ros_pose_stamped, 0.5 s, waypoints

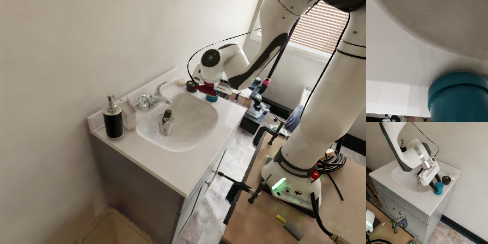R 431 -252 97, 6 -64 -77, 100 8 0, 61. Camera 177 622 642, 31 -68 -66, -85 -51 13
pose: {position: {x: 0.4312, y: -0.2523, z: 0.0974}, orientation: {x: 0.636, y: 0.692, z: -0.230, w: 0.252}}
gripper: {position: 0.0605}

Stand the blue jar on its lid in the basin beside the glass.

pose: {position: {x: 0.4385, y: -0.1739, z: 0.1252}, orientation: {x: 0.506, y: 0.807, z: -0.193, w: 0.238}}
gripper: {position: 0.0200}
